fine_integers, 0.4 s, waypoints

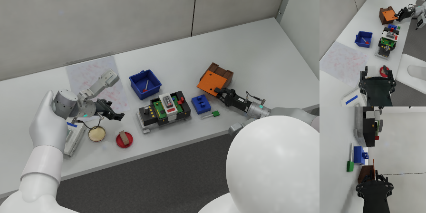R 568 -189 60, 75 66 0, 0 0 100, 12. L 560 217 130, 29 -57 -77, -89 -46 1, 62. Camera -76 235 1119, 51 -15 -84, -28 -96 0
56777,-18925,6044,7836,17191,17135,1243,55979,21666,12984,22682,-13823,8193,6167

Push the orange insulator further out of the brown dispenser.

56924,-18963,6268,7844,17114,17145,1235,55826,11705,13904,20841,-15855,7592,5600
